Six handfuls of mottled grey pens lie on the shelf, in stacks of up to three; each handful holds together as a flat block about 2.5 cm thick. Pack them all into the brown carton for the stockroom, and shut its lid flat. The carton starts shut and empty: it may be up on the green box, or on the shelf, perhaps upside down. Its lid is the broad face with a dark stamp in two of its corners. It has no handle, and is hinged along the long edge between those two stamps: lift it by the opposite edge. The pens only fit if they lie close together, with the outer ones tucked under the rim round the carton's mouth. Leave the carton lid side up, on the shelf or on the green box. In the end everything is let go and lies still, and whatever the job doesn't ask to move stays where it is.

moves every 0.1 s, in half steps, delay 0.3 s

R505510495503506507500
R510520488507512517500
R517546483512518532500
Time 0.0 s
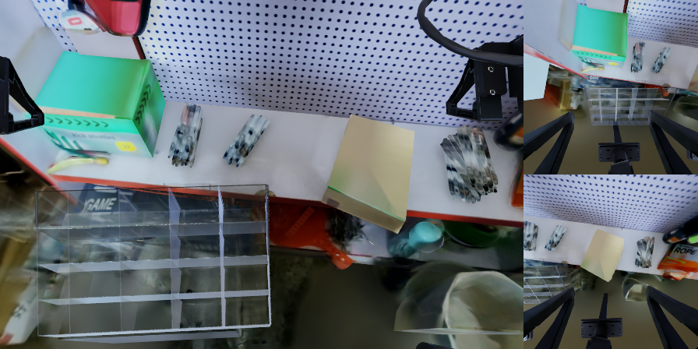C559 R562563311498589545600501503098 L423564304499589545600498505098

R517556483518522543500
R517582493521524557500
R516598507521522567500
R516612519523520577500
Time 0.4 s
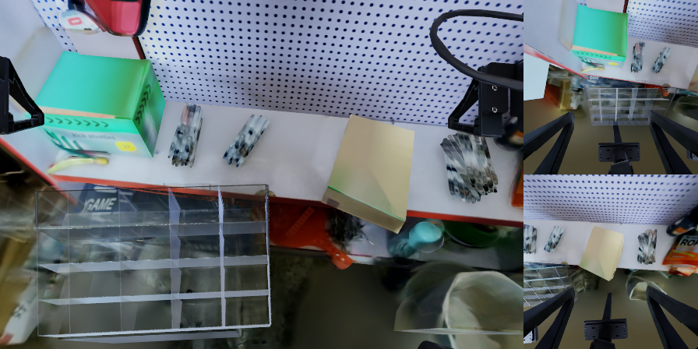C559 R565570308494589545599509495098 L423564304499589545600498505098

R515610528527518580500
R516608530534520583500
R519606527538522584500
R519598523546526581500
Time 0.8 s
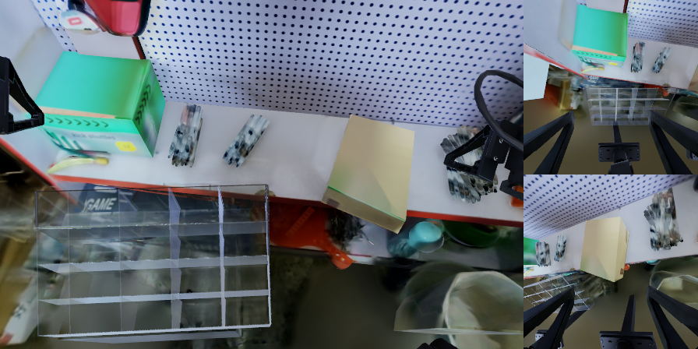C559 R571590304474582551588541478098 L423564304499589545600498505098

R518590519549530578500
R511568516549530568500
R511550514548530558500
R507528513545524546500
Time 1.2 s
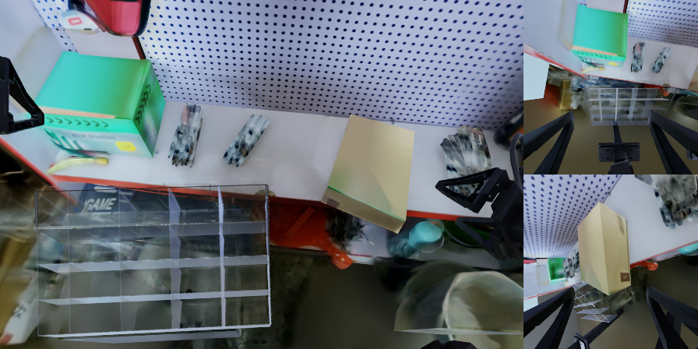C559 R574614304453560564556577469098 L423564304499589545600498505098

R504518509542522539500
R499508506536516532500
R494502503532512529500
R493494503529508523500
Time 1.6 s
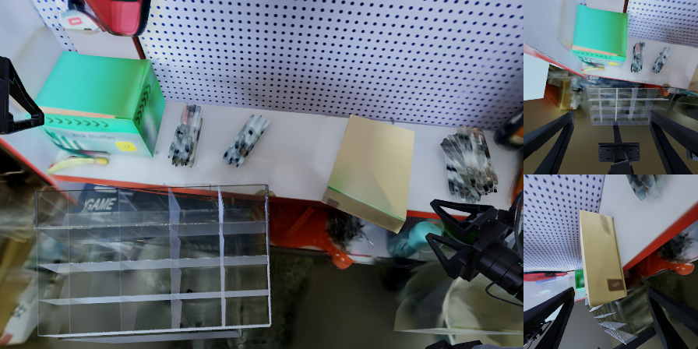C559 R574628303450534580525594475098 L423564304499589545600498505098

R490490502524504520500
R488482502521500516500
R491478504519498513500
R488478502516496509500
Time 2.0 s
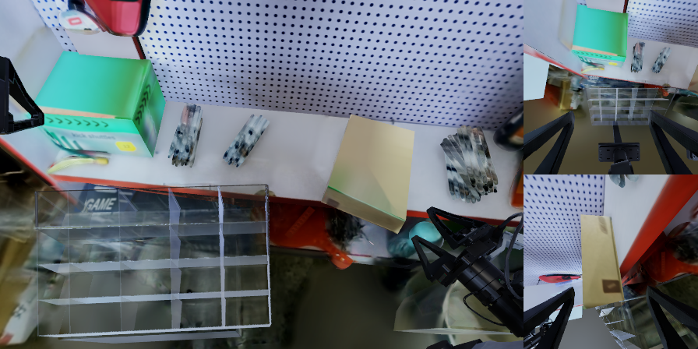C559 R572632303453519586510598484098 L423564304499589545600498505098

R488480500512496510500
R490482500510496508500
R488484500508494509500
R487488498506494509500
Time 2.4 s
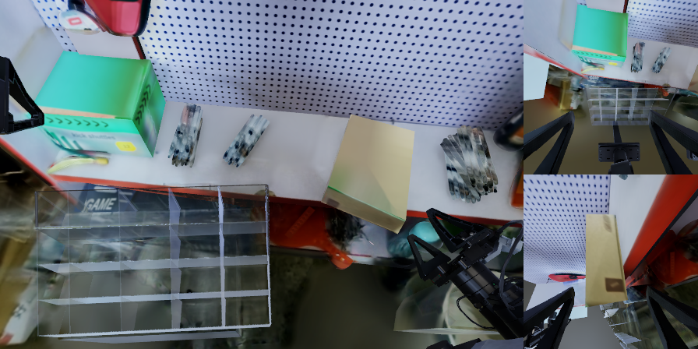C559 R571631303454511588506599490098 L423564304499589545600498505098

R487490498504494509500
R485492497504496509500
R485494497504496509500
R485494497503494507500
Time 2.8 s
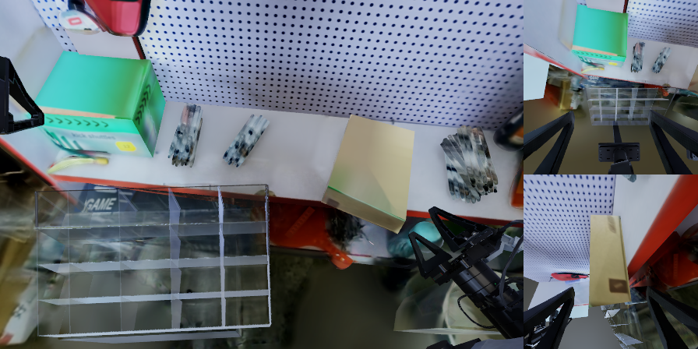C559 R571630303454509588506600493098 L423564304499589545600498505098

R492494500503496506500
R496494501
hold
hold
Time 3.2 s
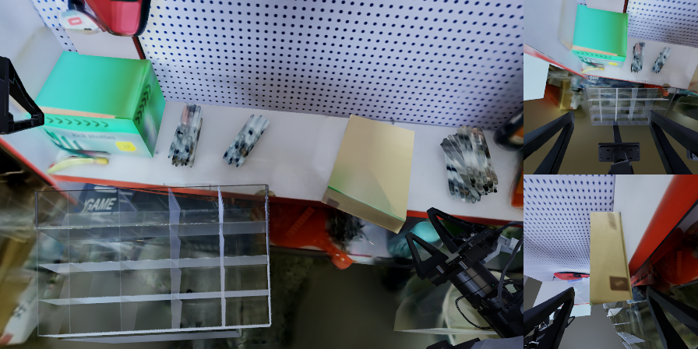C559 R570629303452507588503600493098 L423564304499589545600498505098

hold
hold
hold
hold
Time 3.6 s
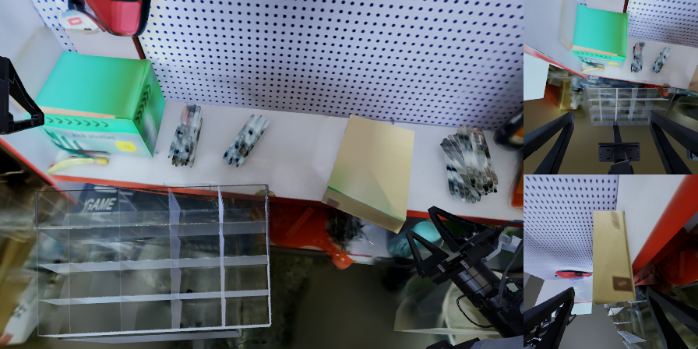C559 R570628303452506587502600495098 L423564304499589545600498505098

hold
hold
hold
R489502508500492500500
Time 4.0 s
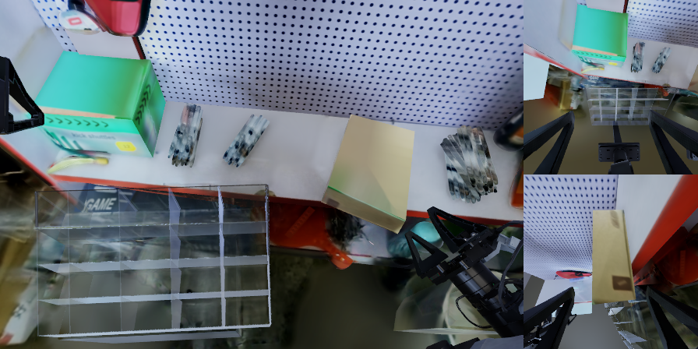C559 R569629303451506587502600495098 L423564304499589545600498505098

R477502517500484500500
R468502522500478500500
R466502525500476500500
R468502522500478500500
R465504521500478500500
R465504519500478500500
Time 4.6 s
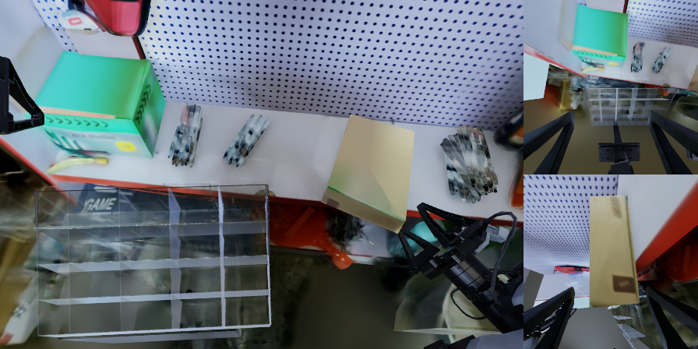C559 R565629305444506582502600495098 L423564304499589545600498505098

R463504519500478500500
R466502516500480500500
R468502514500482500500
R481502510500488500500
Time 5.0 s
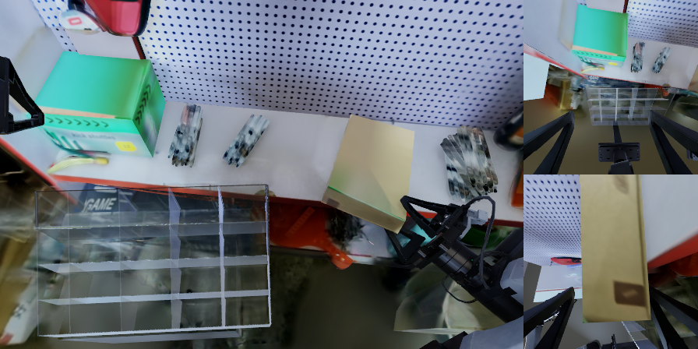C559 R558629309433506574503600495098 L423564304499589545600498505098

R493502505
R500498502502500500492
R502494502502500500492
R502492502502500500484
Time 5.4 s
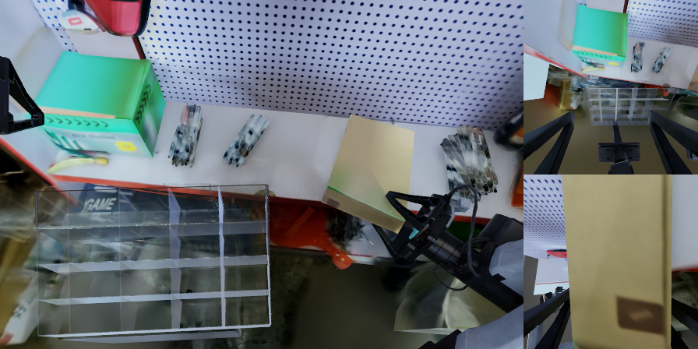C559 R553630311426506567503600495098 L423564304499589545600498505098

R502488502502500500489
R502486502502500500487
R502484502502500500492
R502484502504500499484
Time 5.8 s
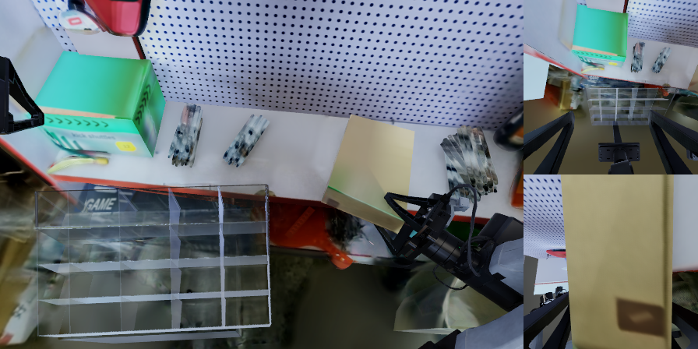C559 R553630311426506567503600494083 L423564304499589545600498505098

R502484502504500499484
R502486502504500499492
R502486502504500499492
R502486502504500497492
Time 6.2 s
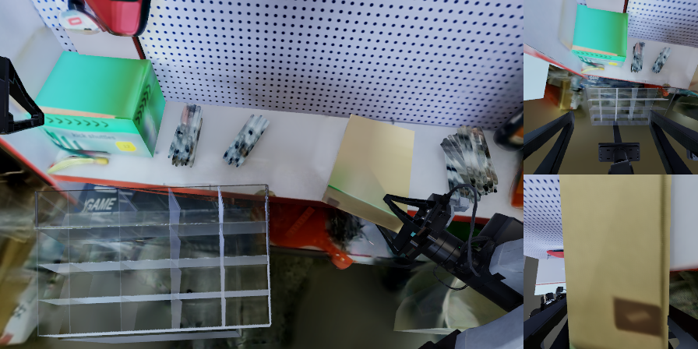C559 R553629311426506567502600494073 L423564304499589545600498505098

R502488502
R503490504
R502494502
R502496502
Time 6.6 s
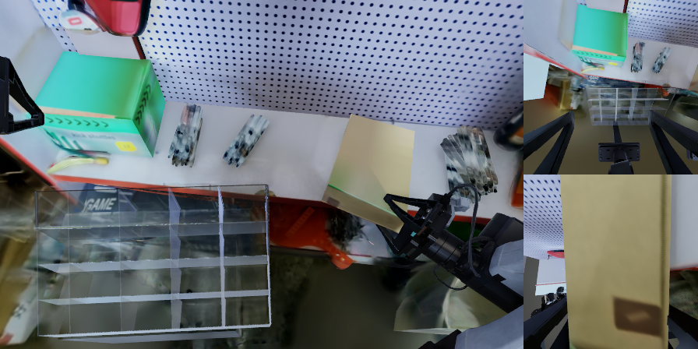C559 R553629311426506567502600493073 L423564304499589545600498505098

R502496502
R502496502
R503496504
R503496504
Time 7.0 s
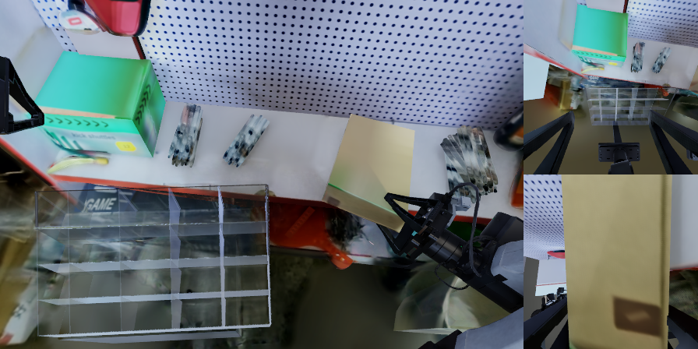C559 R553628311426506567502600493072 L423564304499589545600498505098

R503496504
R503496504
R503496504
R502496502
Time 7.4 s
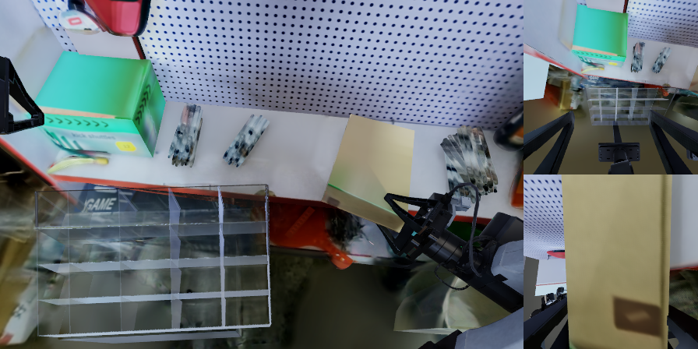C559 R553628311426506567502600493072 L423564304499589545600498505098

R502496502
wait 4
R500494500
R502490502
R505478503502500498490
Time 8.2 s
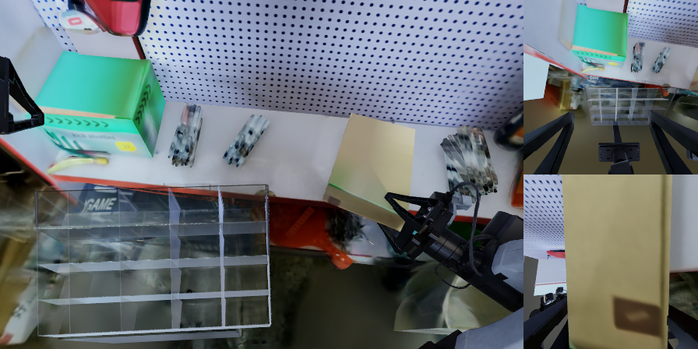C559 R553628311426506567503600494072 L423564304499589545600498505098

R507468507501502496490
R509456506506502489490
R510452508507502484490
R508448509511502473490
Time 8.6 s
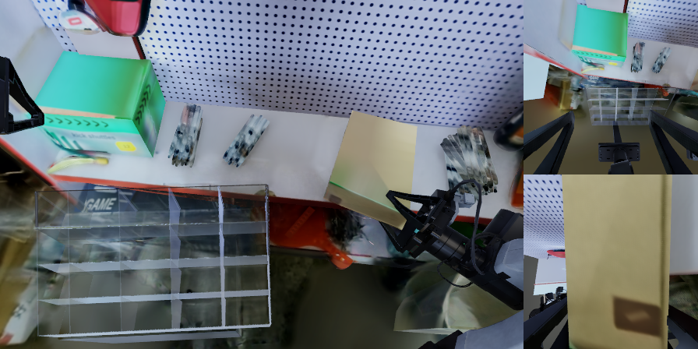C559 R554626311426506567505600495072 L423564304499589545600498505098

R505446507515504463490
R503452506520504454490
R503460506523502447490
R501470508524500445490
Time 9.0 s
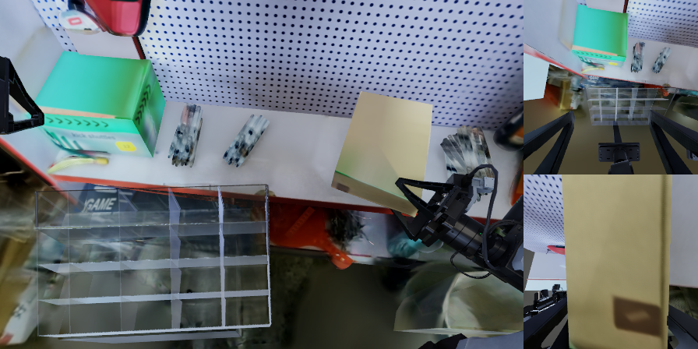C559 R556616313428509569516599504072 L423564304499589545600498505098

R501476508525500440490
R501482508527500438490
R504482509529498438490
R507484513531498435490
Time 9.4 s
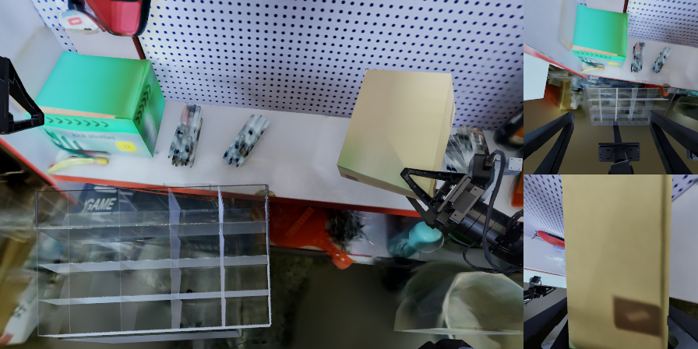C559 R556607313433518572545587520072 L423564304499589545600498505098

R509484515532498433490
R514484518532498433490
R516484519534498431490
R518486521532498431490
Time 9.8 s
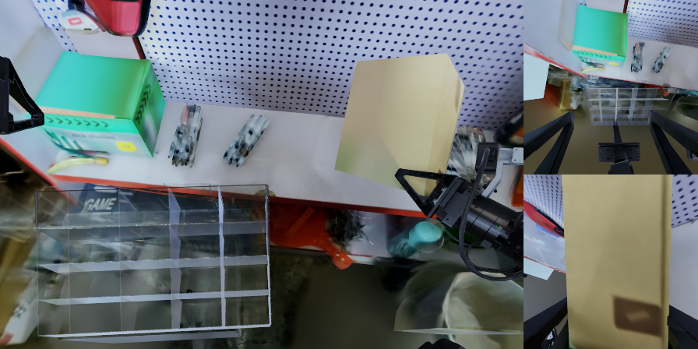C559 R555604313437526574566568532072 L423564304499589545600498505098

R518484521532498431490
R521484523531498429490
R523484524531498429490
R525486524531498429490
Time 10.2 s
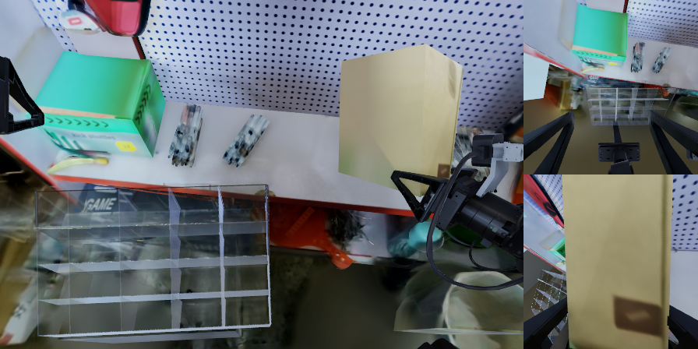C559 R555602314444532576581537544072 L423564304499589545600498505098

R527486525529498429490
R529486527529500427490
R529486527529500427490
R532488529529500427490
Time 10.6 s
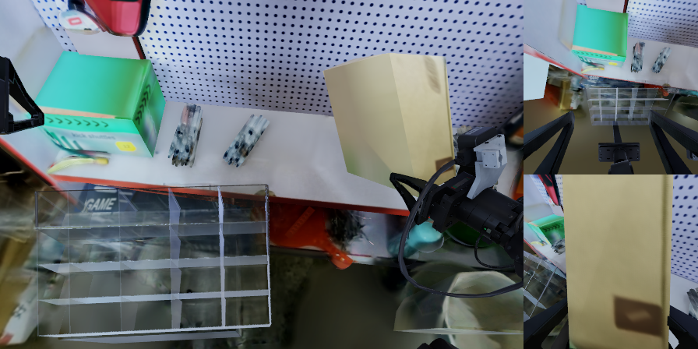C559 R556601315451537579586501552072 L423564304499589545600498505098

R534488528529500425490
R534494530527500426490
R534496530527500426490
R536502530525500426490
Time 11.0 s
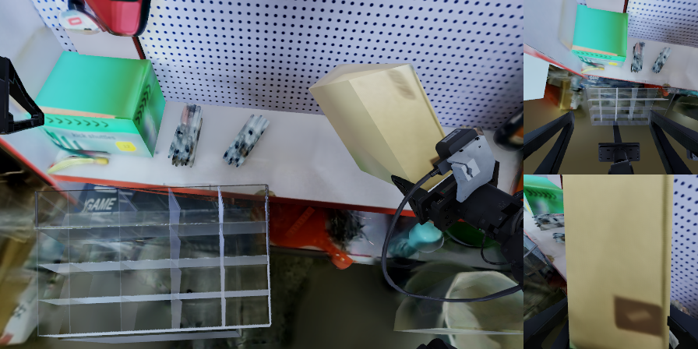C559 R557600316460542582576466555072 L423564304499589545600498505098

R538506529523500427490
R538514529520500425490
R540522531520500425490
R538536529516502432490
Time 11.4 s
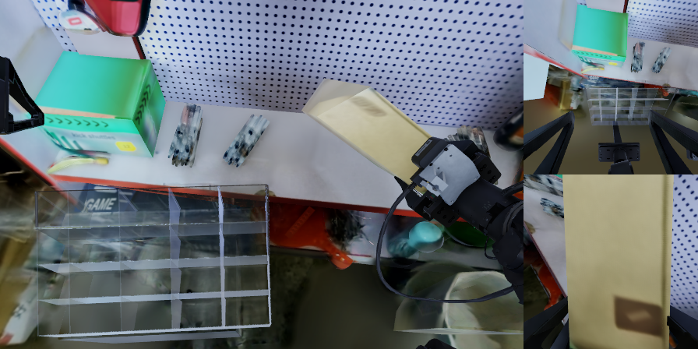C559 R559602318469545584555436554072 L423564304499589545600498505098

R538548528513504439490
R533538524512508457490
R531522525515512471490
R529496525517514483490
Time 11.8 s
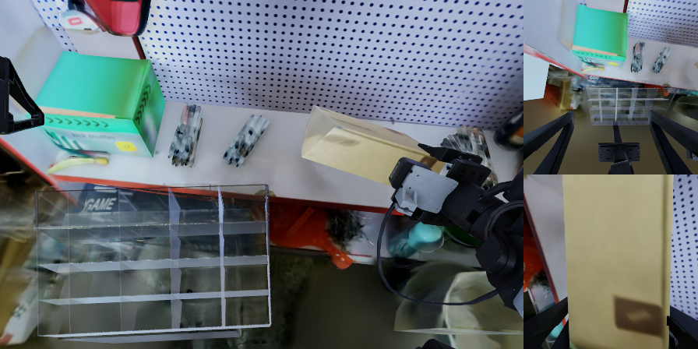C559 R560610320479550584522419554071 L423564304499589545600498505098

R528480527519514490490
R527478523515516495490
R524482520510516500490
R522488518508516500490
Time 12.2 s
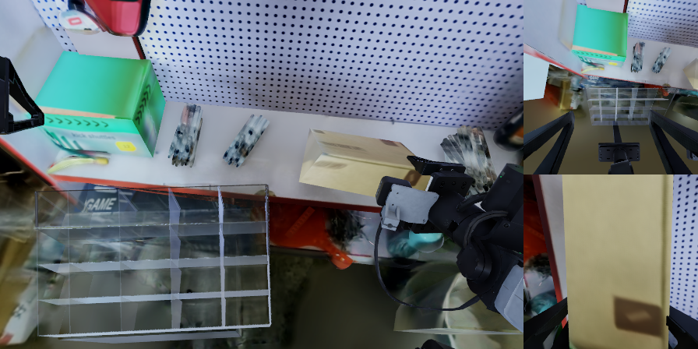C559 R561615320483551584511416553071 L423564304499589545600498505098

R521488516507516503490
R519488515507514503490
R514486512507512503490
R508486511507508503490
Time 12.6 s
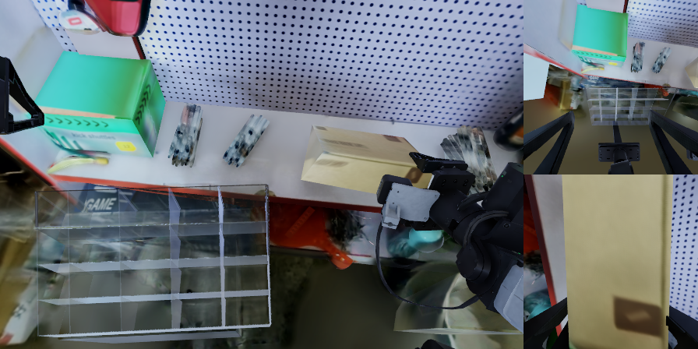C559 R562614321485550586509415551071 L423564304499589545600498505098

R503490507505504503490
R501494504
hold
hold
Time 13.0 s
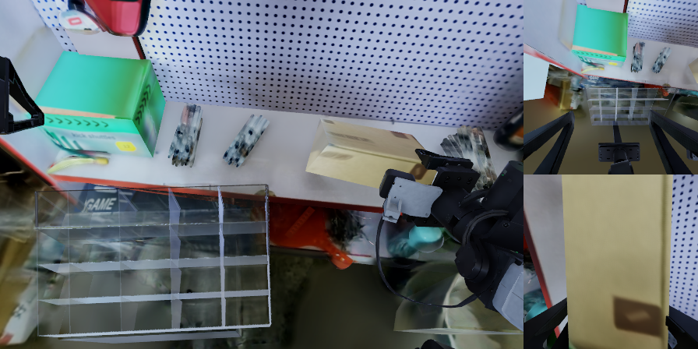C559 R564613322490548587512414549070 L423564304499589545600498505098

hold
R498508500
R498516500
R498524500
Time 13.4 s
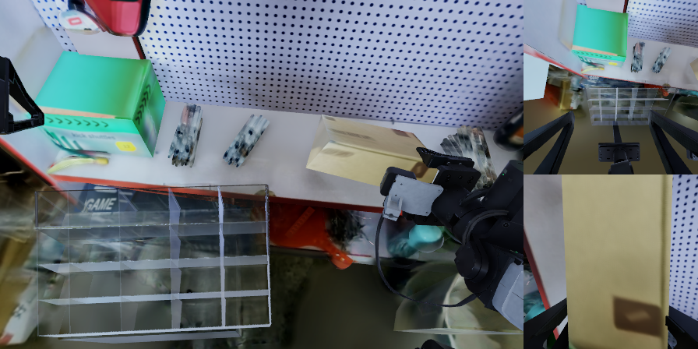C559 R564613323490547588514413548070 L423564304499589545600498505098

R498526498
R500514500504498499529
R500504500504498497529
R499506496500498498520
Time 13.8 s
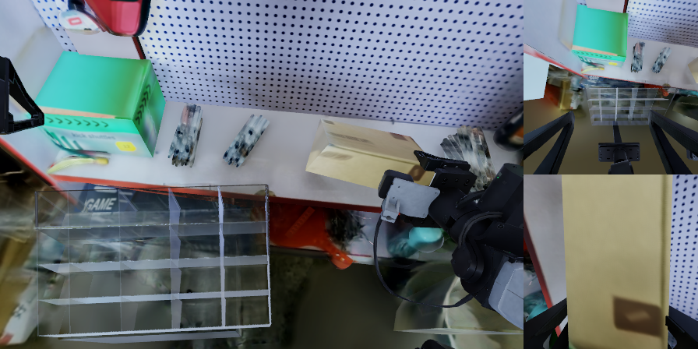C559 R564616322490548587514414549070 L423564304499589545600498505098

R496520491492498500500
R495526487490498500500
R495528487488500500500
R494536479488498500500
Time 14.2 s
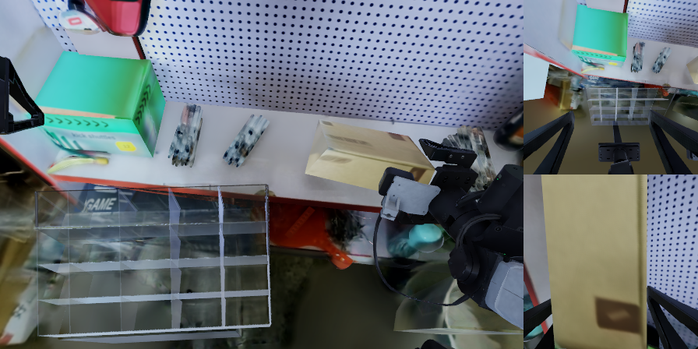C559 R565613324490542590513411543098 L423564304499589545600498505098

R493542473488500500500
R493546473490500500500
R494542477494500499500
R499536482
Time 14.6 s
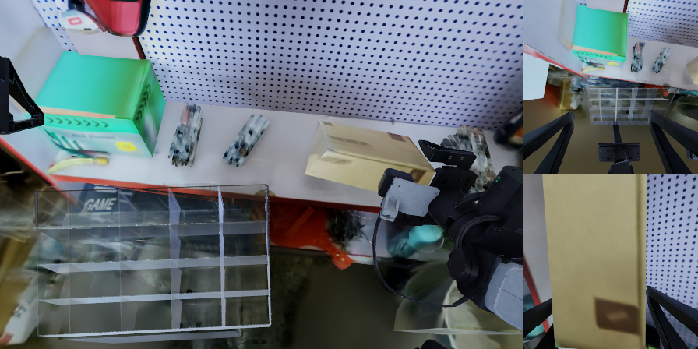C559 R564615323490543590514411544098 L423564304499589545600498505098

R499532486
R500528488
R500526490
R500526490
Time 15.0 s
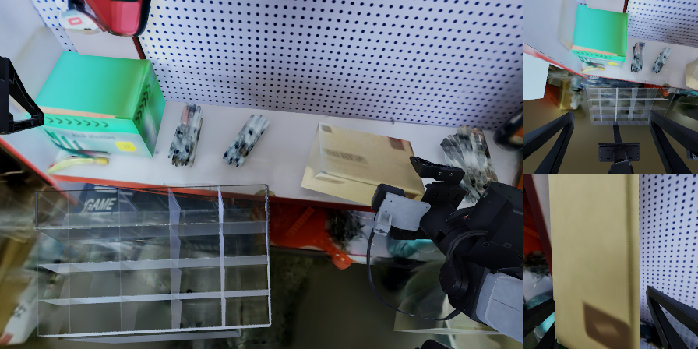C559 R563621319489547588515414548098 L423564304499589545600498505098

R500526490
R500524492503498495500
R503522493505498495500
R504510499505500493500
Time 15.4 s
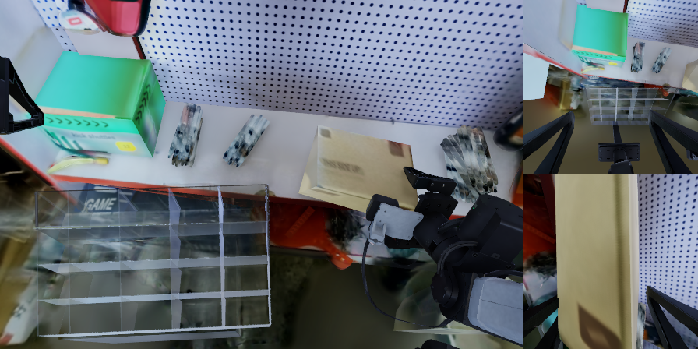C559 R562627317488548587515414549098 L423564304499589545600498505098

R506500501505500493500
R506496501505500493500
R506502499
R504504497
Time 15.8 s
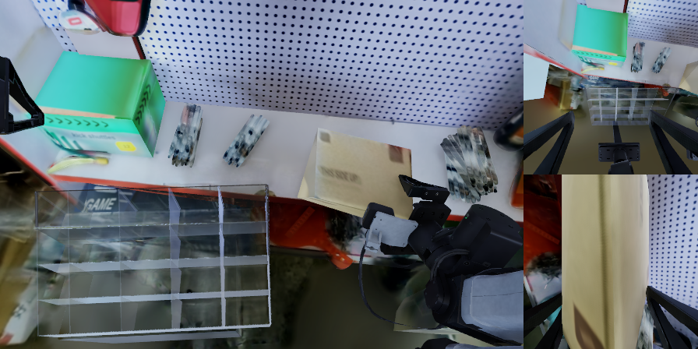C559 R561630316488546588515414548098 L423564304499589545600498505098

R504504497
R504504497
R504504497
R504504497
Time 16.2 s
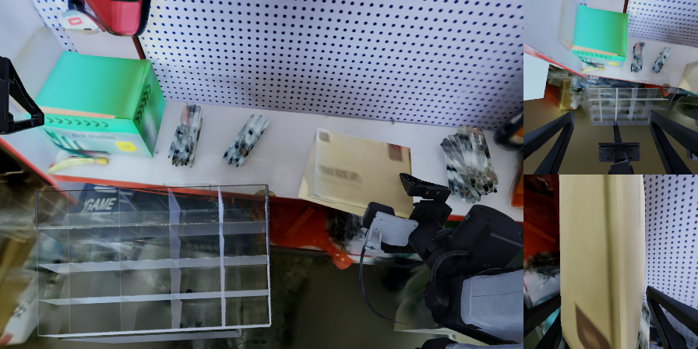C559 R561630317488546588514413547098 L423564304499589545600498505098

R504504497
R504504497
R502504498
R502504498
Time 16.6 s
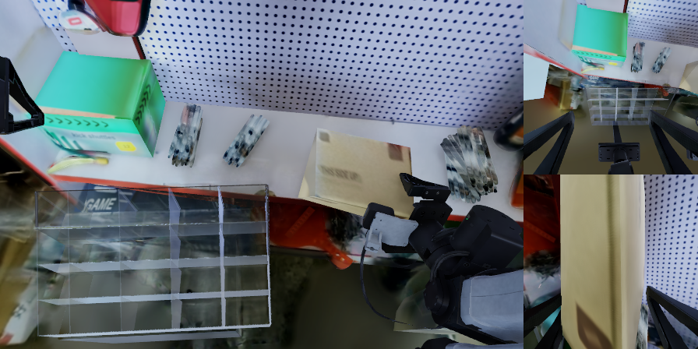C559 R561630317488545588512412547098 L423564304499589545600498505098

R498504490494502501500
R496504480490502502500
R492500469484502503500
R490498459479500506500
R484486448470506516494
R478482435460510524494
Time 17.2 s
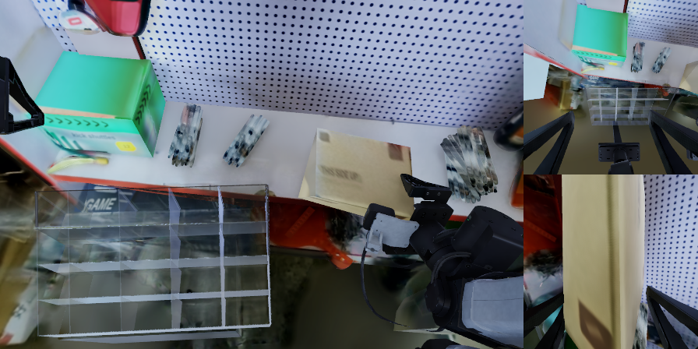C559 R561628315489546588512413547098 L423564304499589545600498505098

R468482437464526545484
R464490440465542564484
R460512436466554580484
R464516438465562586484
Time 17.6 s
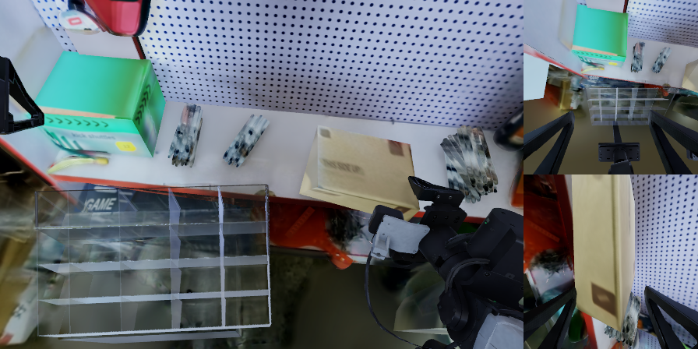C559 R561620310491548587516414548090 L423564304499589545600498505098

R474516450470570587484
R482516461473574586484
R491518475477578584484
R501514486482582579484
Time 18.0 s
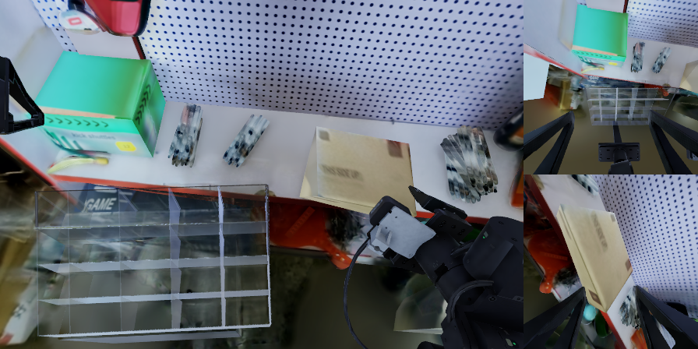C559 R554614304491548587550426546065 L423564304499589545600498505098

R506506497488586578484
R509500504494588574484
R510494508499584569484
R510482512506580562484
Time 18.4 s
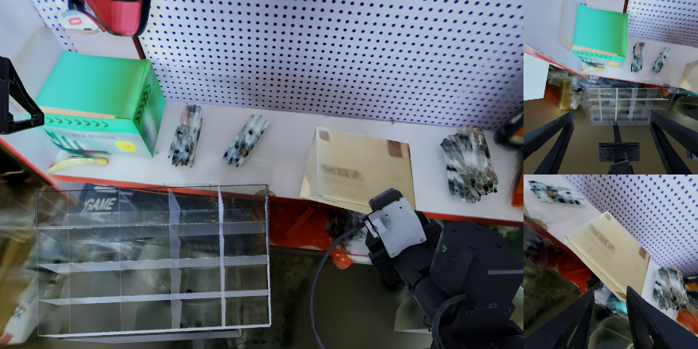C559 R547617301495555584584457533041 L423564304499589545600498505098

R511474514510566551484
R509470515512554541487
R510474510511536526491
R508476509509524515494
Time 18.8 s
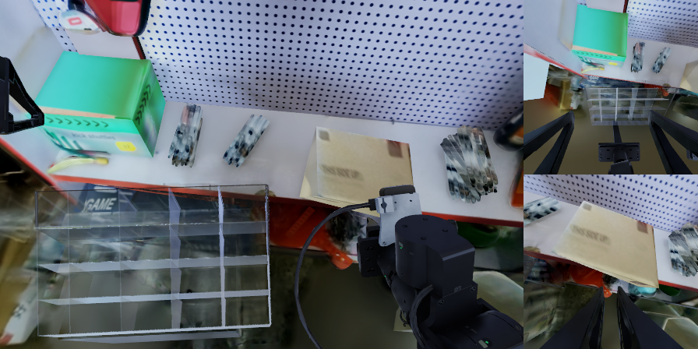C559 R546621301505561579599486504017 L423564304499589545600498505098

R507478507508514509500
R505480505507510505500
R503480506505506503500
R503482506504506501500
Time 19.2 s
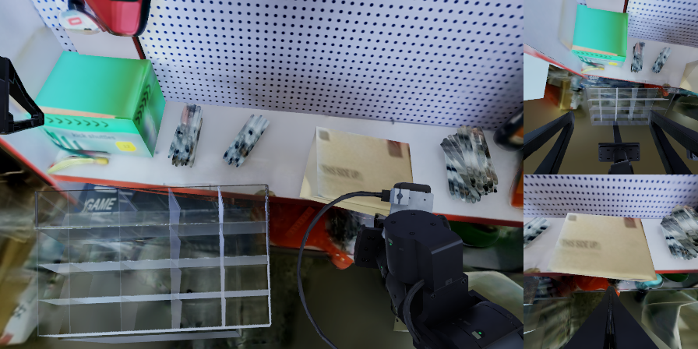C559 R547620301510560579599499488000 L423564304499589545600498505098

R501484504
R502492502
hold
R502504498
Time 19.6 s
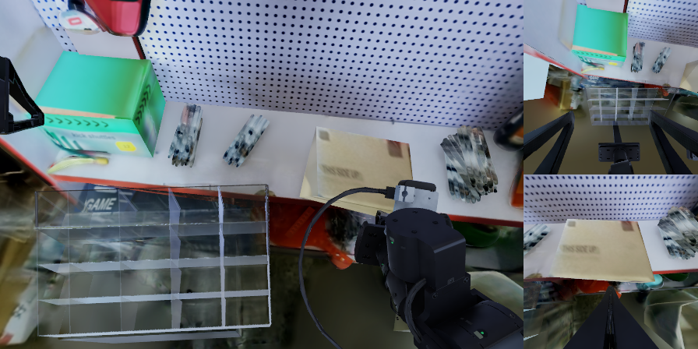C559 R547617302511558581599502485000 L423564304499589545600498505098

R501506496
R502504498
R500504498
hold
